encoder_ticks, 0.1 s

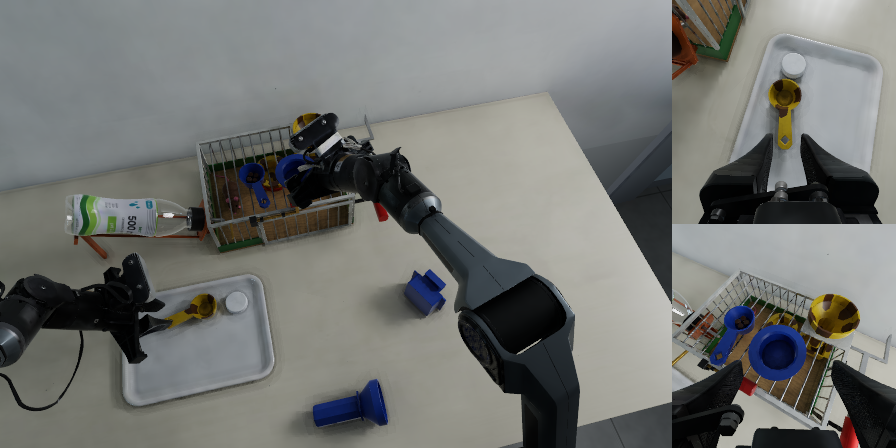R joints 17 123 -99 18 30 -24, 544 -101 169, 61 34 -71, 49 -87 0, 97. L joints 2 114 -67 -39 51 102, 373 203 71, 11 -48 -87, -97 -25 2, 32. Camera 68 -40 864, 46 -10 -88, -21 -98 0
2244,3446,921,2254,2393,1775,97,2074,3349,1286,1599,2624,3213,32

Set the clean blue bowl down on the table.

2252,3449,913,2261,2398,1765,97,2074,3349,1286,1599,2624,3213,32
